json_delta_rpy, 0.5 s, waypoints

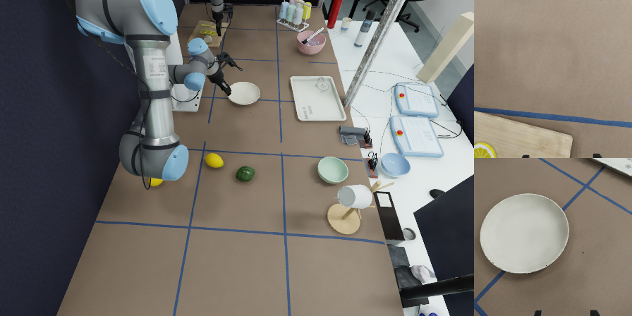R 298 -152 182, 32 26 -91, 63 -77 0, 48. L 191 522 123, 0 25 -97, 3 -97 -25, 62. Camera 418 -1120 1000, -4 56 -82, 100 7 0

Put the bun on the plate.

{"right": {"position": {"x": -0.1, "y": -0.2, "z": -0.2}, "rotation": {"roll": 0.0, "pitch": -0.1, "yaw": -0.1}}, "left": {"position": {"x": -90.5, "y": 32.5, "z": -39.1}, "rotation": {"roll": -10.1, "pitch": -1.6, "yaw": 1.5}, "grip": 0.70}}
